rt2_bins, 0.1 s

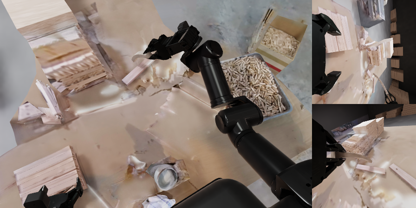R 679 -170 269, 48 55 -69, -67 -27 -69, 19. L 363 331 247, 78 -21 -59, -26 -97 0, 107. Camera 206 42 1015, 31 -17 -93, -47 -88 0

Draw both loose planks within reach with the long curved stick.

0 127 129 121 126 129 129 255 128 128 128 128 128 128 0
